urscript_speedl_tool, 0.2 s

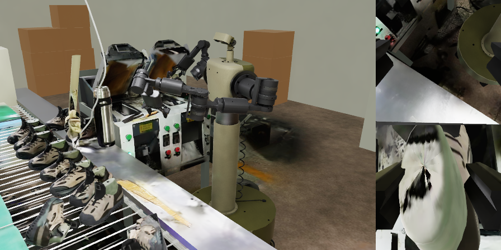R -105 539 2628, -61 76 20, 74 46 50, 46. L -158 557 1686, 13 77 62, 94 10 -33, 77. Camera 897, 0 34 94, 100 0 0

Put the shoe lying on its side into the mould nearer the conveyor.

speedl(in_tool([0.009, 0.020, 0.001, -0.04, 0.04, 0.11]), a=5) # right
rq_move(255) # right
speedl(in_tool([0.000, 0.000, 0.000, 0.00, 0.00, 0.00]), a=5) # left
rq_move(0) # left
